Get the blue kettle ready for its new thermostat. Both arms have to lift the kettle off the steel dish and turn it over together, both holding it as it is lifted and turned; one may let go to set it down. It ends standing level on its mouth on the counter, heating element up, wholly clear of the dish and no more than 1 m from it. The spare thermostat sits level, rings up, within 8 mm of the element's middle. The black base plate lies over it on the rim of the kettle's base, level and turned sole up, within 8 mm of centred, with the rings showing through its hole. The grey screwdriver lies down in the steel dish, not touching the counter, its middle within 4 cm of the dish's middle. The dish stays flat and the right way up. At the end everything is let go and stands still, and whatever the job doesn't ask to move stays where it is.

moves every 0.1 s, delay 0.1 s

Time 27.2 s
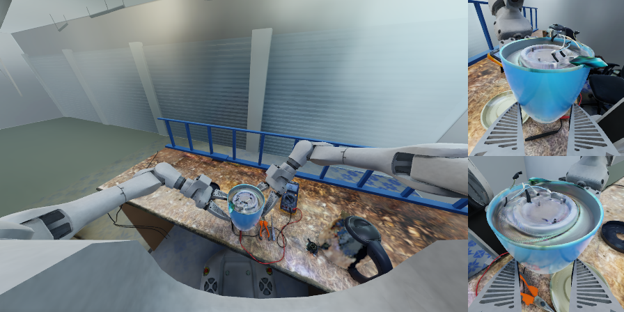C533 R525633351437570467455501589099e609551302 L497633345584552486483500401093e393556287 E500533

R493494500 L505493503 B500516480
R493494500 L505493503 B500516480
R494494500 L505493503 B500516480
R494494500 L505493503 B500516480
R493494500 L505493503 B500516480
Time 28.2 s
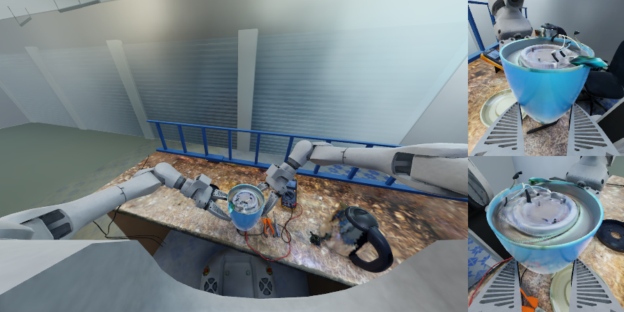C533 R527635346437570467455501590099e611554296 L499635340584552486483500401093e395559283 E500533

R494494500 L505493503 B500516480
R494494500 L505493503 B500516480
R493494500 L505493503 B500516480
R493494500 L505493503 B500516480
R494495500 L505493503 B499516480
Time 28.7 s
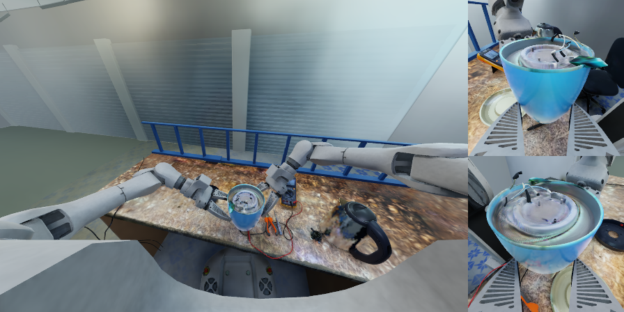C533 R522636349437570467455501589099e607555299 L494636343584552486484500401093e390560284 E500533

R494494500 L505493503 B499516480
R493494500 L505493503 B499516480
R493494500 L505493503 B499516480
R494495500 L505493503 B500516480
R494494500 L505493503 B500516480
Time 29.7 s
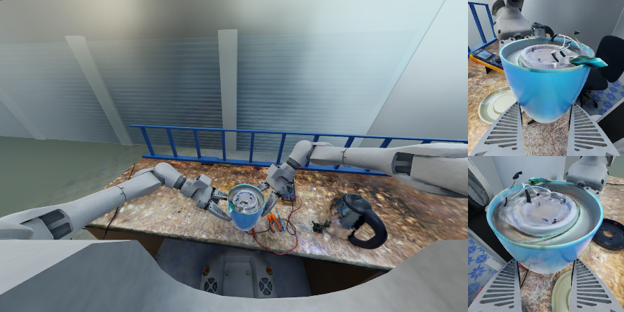C533 R525635350437570467455501589099e610554301 L497635344585552486484500401093e394558286 E500533

R493495500 L505493503 B499516480
R494495500 L505493503 B499516480
R494494500 L505493503 B500516480
R493494500 L505493503 B500516480
R493494500 L505493503 B500516480
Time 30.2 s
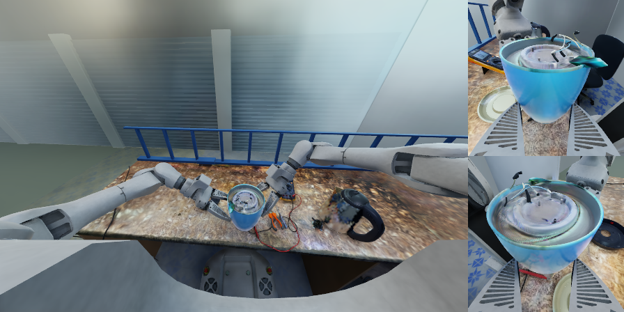C533 R528630348437570467455501590099e613549298 L500631343584552486483500401093e396554285 E500533

R494495500 L505493503 B499516480
R494495500 L505493503 B499516480
R493494500 L505493503 B499516480
R493494500 L505493503 B499516480
R494495500 L505493503 B499516480
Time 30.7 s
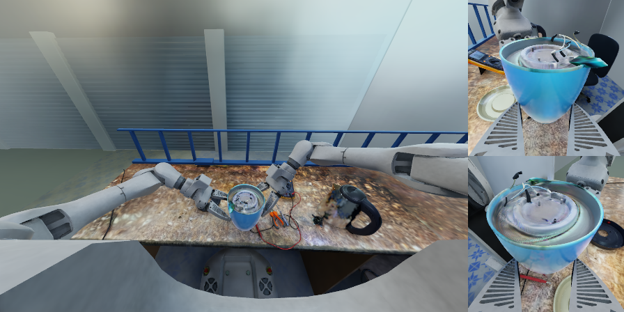C533 R521636346438570466453501588099e606555298 L493636340585552488485500401093e390559280 E500533

R494495500 L505493503 B499516480
R494494500 L505493503 B499515480
R493494500 L505493503 B499515480
R493495500 L505493503 B499515480
R494495500 L505493503 B499516480
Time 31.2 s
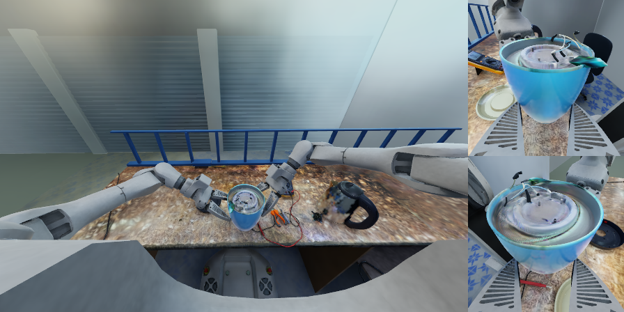C532 R524634349437570467455501589099e609553300 L496634343585552486484500401093e392557285 E500533

R494494500 L505493503 B499516480
R494494500 L505493503 B499516480
R493495500 L505493503 B499516480
R493495500 L505493503 B499516480
R494494500 L505493503 B499516480
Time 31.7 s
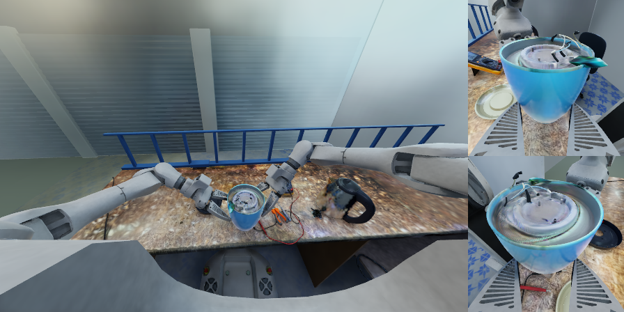C533 R521631346437570467455501589099e605550296 L492631340584552486483500401093e388555282 E500533

R494494500 L505493503 B499516480
R493495500 L505493503 B499516480
R493495500 L505493503 B499515480
R494494500 L505493503 B499515480
R494494500 L505493503 B499515480
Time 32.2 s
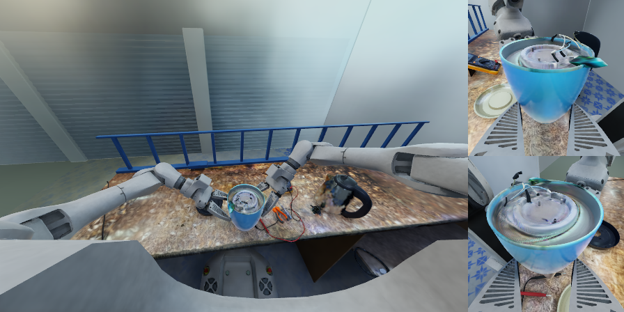C533 R524633348437570467455501589099e609552299 L496633343585552486484500401093e392557284 E500533

R493495500 L505493503 B499516480
R493495500 L505493503 B500516480
R494494500 L505493503 B500516480
R494494500 L505493503 B500516480
R494495500 L505493503 B500516480
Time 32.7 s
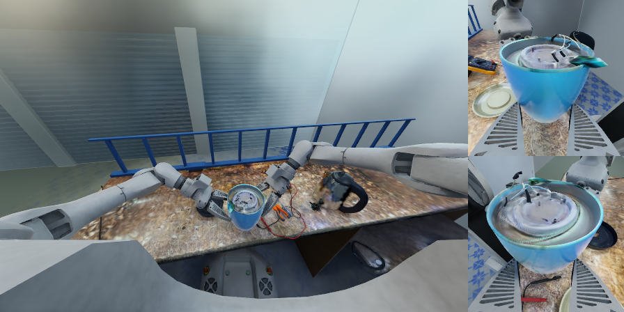C533 R523637347437570467455501589099e608556297 L495638341584552486483500401093e391561283 E500533

R494495500 L505493503 B500515480
R494494500 L505493503 B501515480
R494494500 L505493503 B501515480
R494495500 L505493503 B501516480
R493495500 L505493503 B501516480
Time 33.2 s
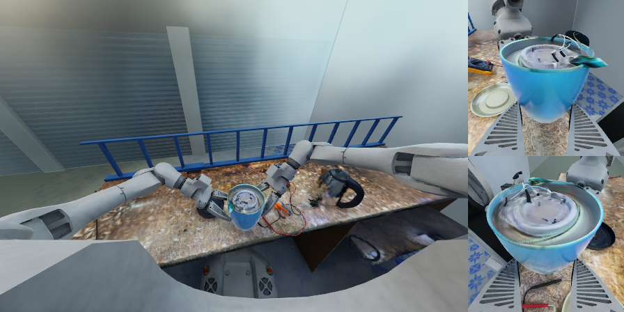C533 R524637346437570467454501589099e609555297 L496637340585552487484500401093e392560281 E500533

R493494500 L505493503 B501516480
R494494500 L505493503 B502516480
R494495500 L505493503 B502516480
R494495500 L505493503 B502516480
R494495500 L505493503 B501516480
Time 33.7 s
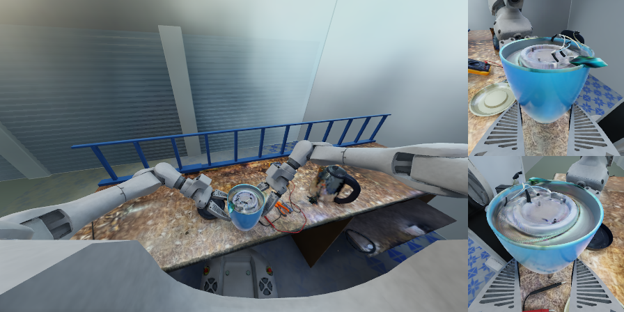C533 R522636344437570467455501590099e606554294 L493636338584552485483500401093e389559281 E500533

R494494500 L505493503 B501516480
R494494500 L505493503 B501516480
R494495500 L505493503 B501516480
R493495500 L505493503 B501512485
R493495500 L505493503 B501509491
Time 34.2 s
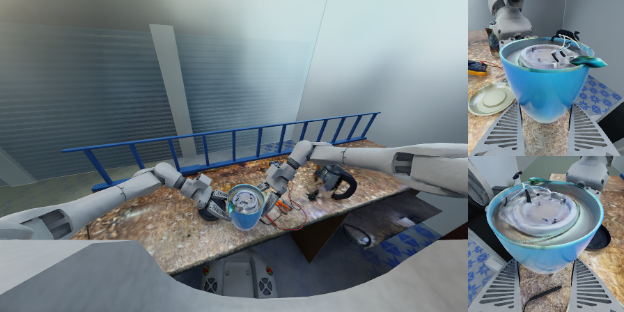C533 R527635346438570466453501588099e613553299 L499635339585552488486500401093e397558278 E500533

R494495500 L505493503 B501505496
R494494500 L505493503
R494494500 L505493503
R494495500 L505493503
R493503500 L505501503
R493509500 L505508503
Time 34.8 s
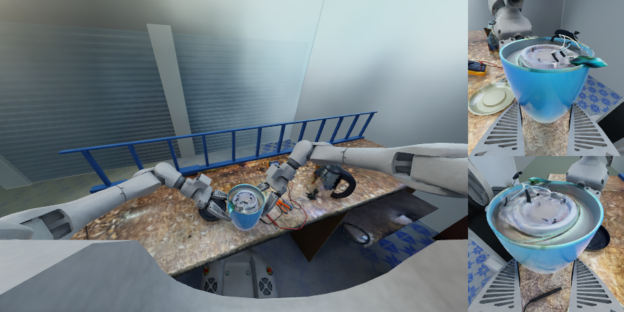C533 R526637349438570465452501588099e612556303 L498638343585551489487501401092e397560281 E500533

R494512499 L506511502499500498506
R494508499 L506506501e504498509
R494506499499500502500e496496506 L506503502e502494509
R492503501e496494507 L504499505
R493499505 L505496507502499498500
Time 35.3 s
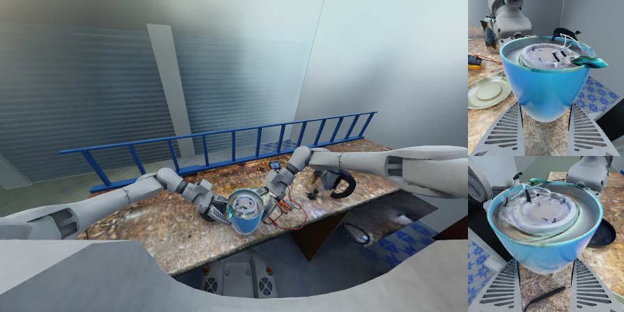C533 R526643349438569464452502588099e610557304 L498643342585552488487499401091e399560284 E500533

R494500503 L506498505501499498506
R494502501 L506500504
R494503500 L507501503e503497508
R494503499e496497505 L506501502e502495508
R492499501e497495505 L504495505
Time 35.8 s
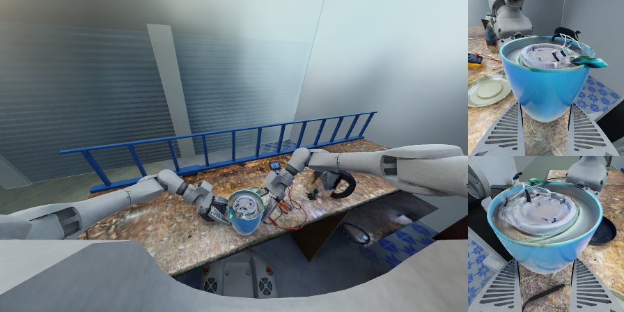C533 R527646348438569464452503588099e609557305 L498647341585552488487498401090e399560285 E500533

R492494504 L505491507502499497500
R493494502 L506492505501499497500
R493495501 L506493504
R493496501 L506493504
R494496500 L507493503
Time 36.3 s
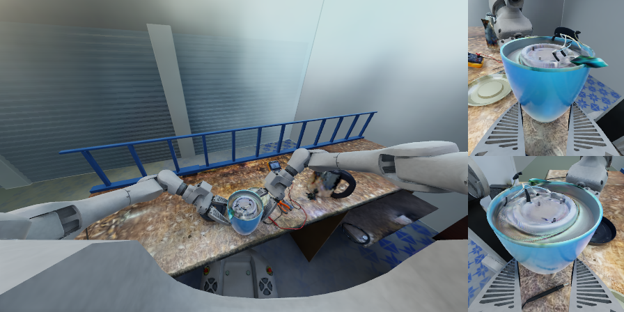C533 R526646349438570464452502588099e609556305 L498646342585551488487499401090e400560286 E500533

R494496500 L507493503
R494496500 L507493503
R494496500500499502490 L507494503
R494497500 L507495503
R493497499500500502522 L507495502501500498530
R493496499500500502523 L507494502501500498530
R506489502500503501516e511486498 L496490503500499499518e495489503
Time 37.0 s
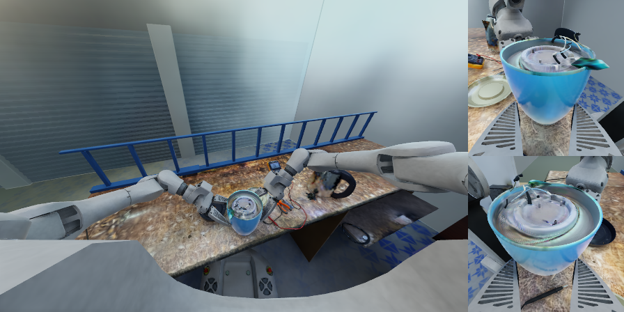C533 R524645349437569464452501588118e610554305 L499645343586550489487500401116e399559286 E500533

R519482505500506500500e520479493 L484487504e491484500
R527473510501508500500 L474482508502498502500
R530473509500510499500 L475481505501498503500
R525482505500508499500 L480486504500498503500
R526480503500510499500 L479482503501498508500
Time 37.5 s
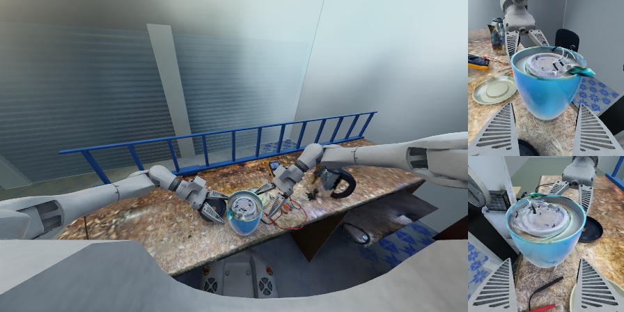C533 R535635351433569472462501592119e620547298 L491639343585552491489500401118e394550283 E500533

R531477501500513500500 L476474502502498512500
R533480507500516499462 L472469504502497515500
R531487513499517499462 L472471504502497516500
R522493511499513499480 L479478504502498512500
R521500516498514498505 L489489504502499505500
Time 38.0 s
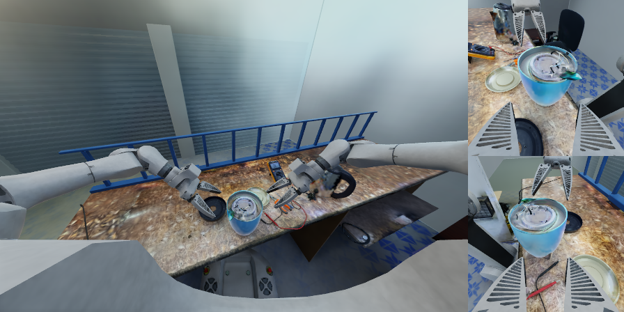C533 R548627354429569487484502599078e630541287 L480626343572569494493499400118e387537278 E500533

R522505524497518498500 L496497502
R524509528497521498500
R523510528497521498500
R523510528497521498500
R523511528497521498500
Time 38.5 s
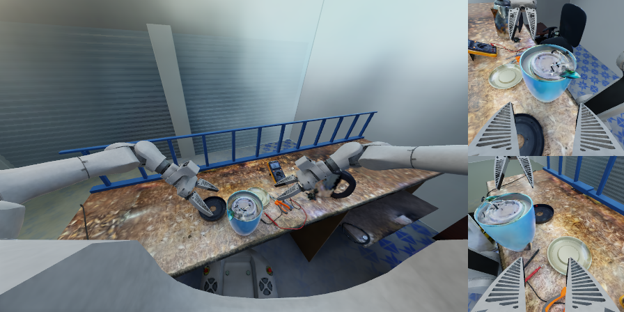C533 R558630368430571509518506598080e633539281 L479625343571570495493500400118e387534276 E500533

R523511527497520498500
R523512527497520497500
R523512525497520497500
R522510523497520498500
R523509521497520498500
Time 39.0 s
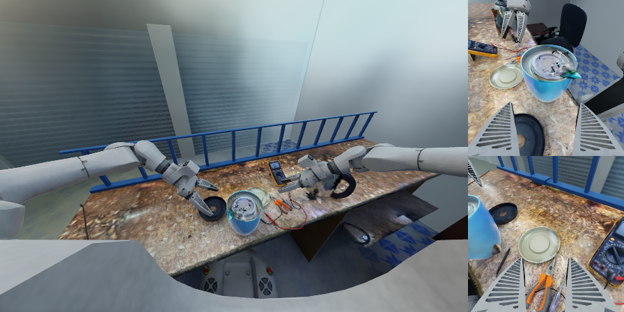C533 R568636382439574529552509585080e634539278 L479625344571570495493500400118e387534276 E500533

R523509519497520498500
R523508517497520498500
R523507515497520498500
R523508512497520498500
R523508510497520497500
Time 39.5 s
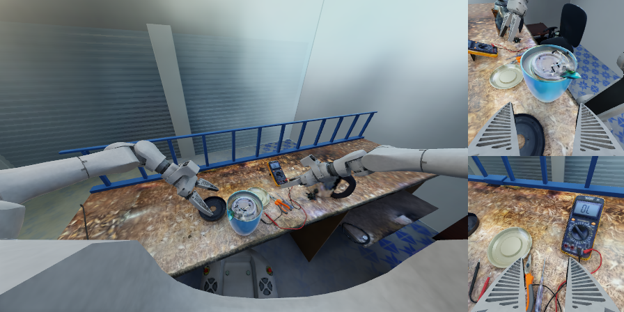C533 R579640390455577545579511560080e634539277 L479625344571570495493500400118e387534276 E500533

R524508506497520497500
R523507503497520498500
R523507500497520498500
R523507499497519498500
R523507496497519498500
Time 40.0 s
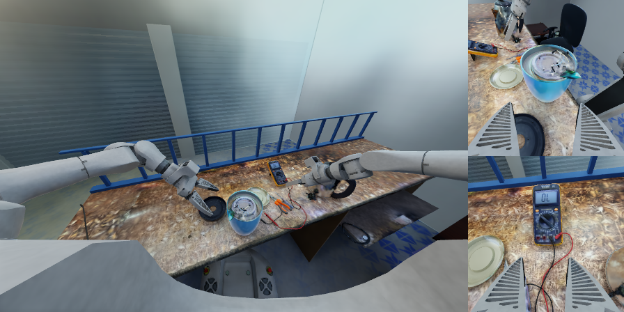C533 R591644392477581553596509527080e635539275 L479625344571570495493500400118e387534276 E500533

R524506496498520498500
R523505493498520498500
R523506489497520498500
R524507487497520498500
R524508485497519498500
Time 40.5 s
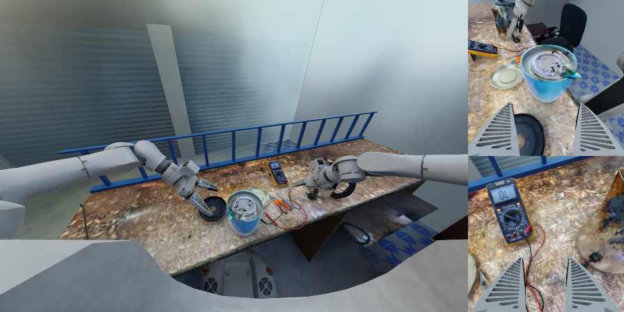C533 R604647388502584554599506487080e635540274 L479625344571570495493500400118e387534276 E500533

R521508485497518498500
R517507488497515499500
R513506490498512499500
R508504494499507499500
R505504494499505499500e500495504
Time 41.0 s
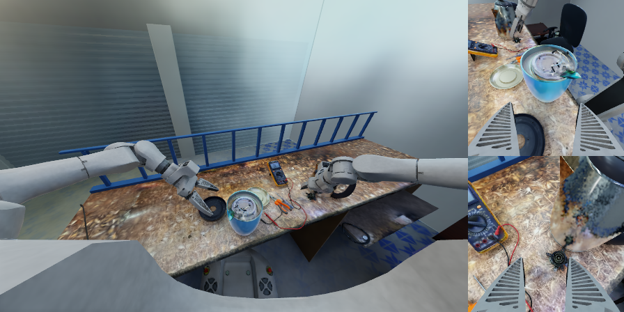C533 R611648384515586549594503467080e635540274 L479625344571570495493500400118e387534276 E500533

R507504493499506499500e500494504
R507493503501506500500
R505495503501505500500
R506501497499505499500
R505502496499505499500
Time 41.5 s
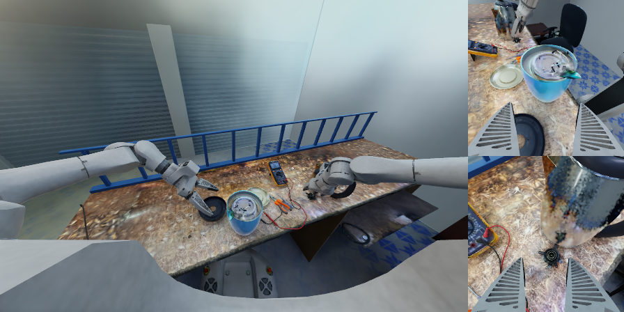C533 R614649381520586546590501457080e634539276 L479625344571570495493500400118e386534276 E500533

R505503495499504500500
R505503496499504500500
R504502497e500495503
R502501499e500495503
R500495505
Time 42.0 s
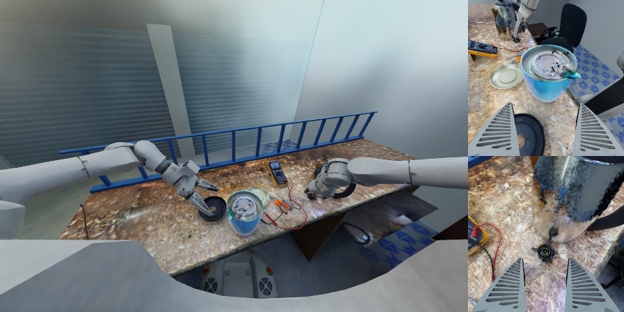C533 R616651379523587544589500454080e634539277 L479625344571570495493500400118e386534276 E500533

R500496504
hold
hold
hold
R503503502500493500487
R504508503499486500487
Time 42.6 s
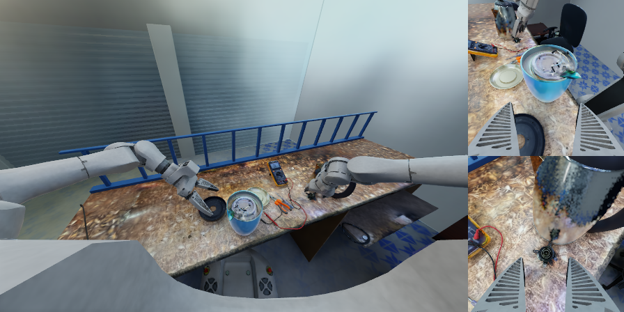C533 R615650381520587546590502457073e634538277 L479625344571570495493500400118e387534276 E500533

R509516502498483499494
R509519503498484500500
R508515500498489500500
R506514499498495499500
R503514500
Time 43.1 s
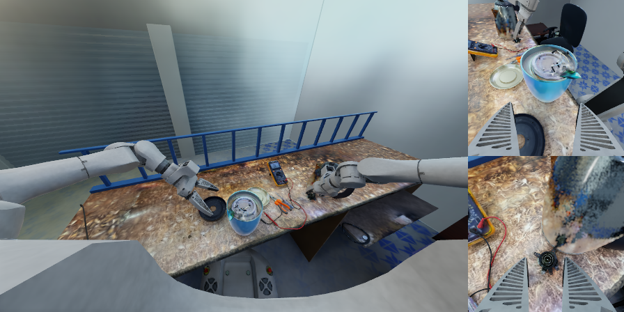C533 R619656384510587548597502476066e634538276 L479625344571570495493500400118e387534276 E500533

R501514500
R501512501
R502510500499499500500
R501509499e498496507
R501509498499499499500e498495507
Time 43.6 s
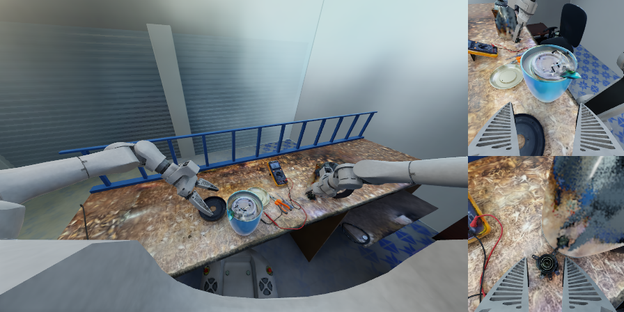C533 R619662384510588546597501478066e633539279 L479625344571570495493500400118e387534276 E500533

R500502507
R500503506
R501505499500499500460
R500504496499499500460
R502503496499500500473
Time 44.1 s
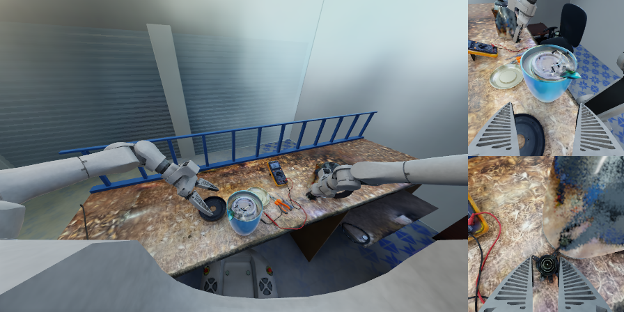C533 R619662387509587548598501479037e633538281 L479625344571570495493500400118e387534276 E500533

R502503497499500500484
R501503497499499500484
R500503497499499500484
R500503496
R500503496
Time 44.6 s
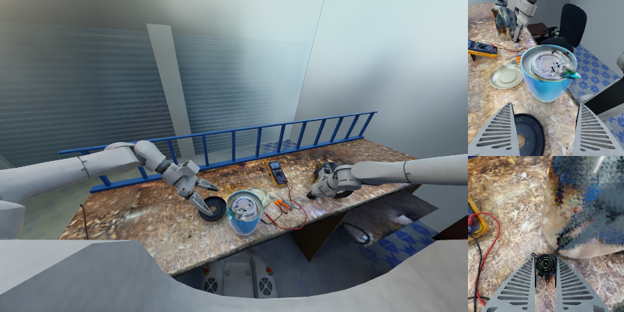C533 R619662387509587548598501479037e633538280 L479625344571570495493500400118e387534276 E500533

R500502497
R500502497
R500503496
R500503496
R500502497
R500502497
R499490497
R498477498
R491464502501498500490
R483459503501496500490
R475463504501494500490
R471468505502493500490
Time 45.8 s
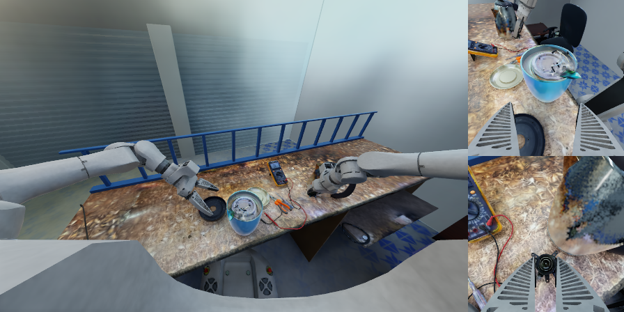C533 R612648384506588546599501485037e635534277 L479625344571570495493500400118e387534276 E500533

R469474503502492500490
R468477503501492500490
R468479503501492500490
R467479502501492500490
R466479500501492500490
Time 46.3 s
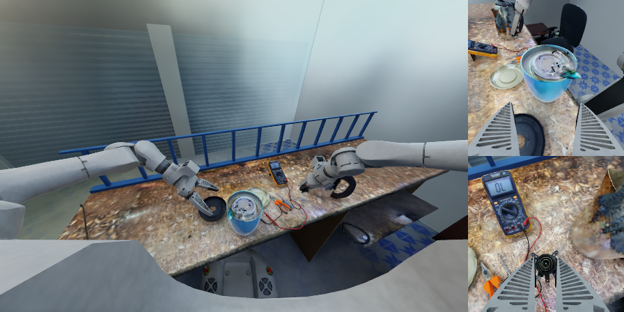C533 R597639383500588547600501499037e635532277 L479625344571570495493500400118e387534276 E500533

R466478499501492500490
R466479497501492501490
R467479496501492501490
R468480494501492500490
R468479492501493500490
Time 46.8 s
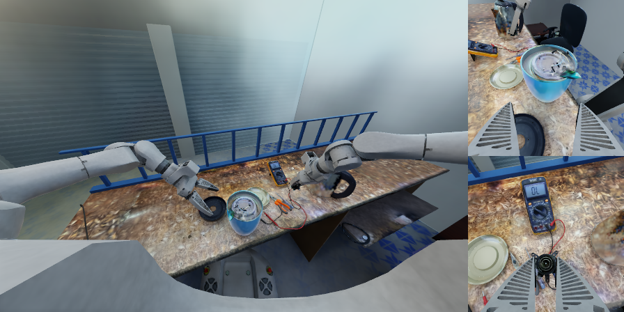C533 R583632379494588547599501511037e635530278 L479625344571570495493500400118e386534276 E500533

R468480490501493500490
R469480489501492501490e500490502
R470480487501492501490e500489501
R469477489501492500490
R470479486501493500490
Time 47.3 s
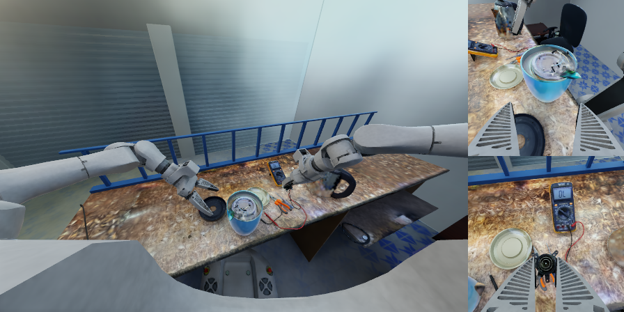C533 R568624372488588546597501524034e635527278 L479625344571570495493500400118e386534276 E500533

R472483482500493500487
R472483482500493500492
R472482483501493500492
R472481483501492500492
R472482482501492500490
